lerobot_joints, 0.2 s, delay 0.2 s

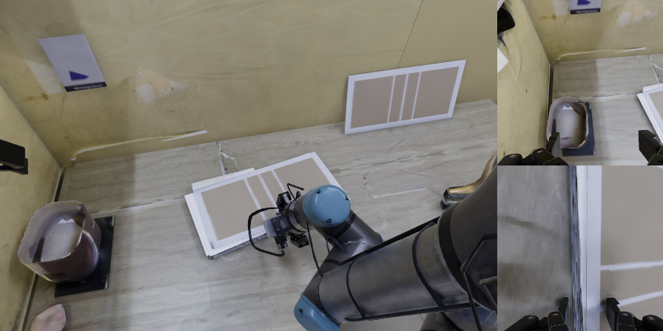R joints -49 -101 -150 5 77 -242, 432 -158 28, 45 9 -89, 88 16 45, 46. L joints -46 -54 -111 -85 69 -137, 379 327 429, 48 -3 -87, -4 -100 1, 88. Camera 3 6 787, 65 -11 -75, -20 -98 -3
{"right_j1.pos": -49.3, "right_j2.pos": -101.0, "right_j3.pos": -150.1, "right_j4.pos": 4.8, "right_j5.pos": 77.0, "right_j6.pos": -242.4, "right_grip.pos": 52, "left_j1.pos": -45.6, "left_j2.pos": -53.8, "left_j3.pos": -110.8, "left_j4.pos": -85.0, "left_j5.pos": 69.0, "left_j6.pos": -137.1, "left_grip.pos": 100}

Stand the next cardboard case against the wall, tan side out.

{"right_j1.pos": -46.9, "right_j2.pos": -98.8, "right_j3.pos": -154.0, "right_j4.pos": 5.9, "right_j5.pos": 76.0, "right_j6.pos": -240.1, "right_grip.pos": 52, "left_j1.pos": -45.6, "left_j2.pos": -53.8, "left_j3.pos": -110.8, "left_j4.pos": -85.0, "left_j5.pos": 69.0, "left_j6.pos": -137.1, "left_grip.pos": 100}
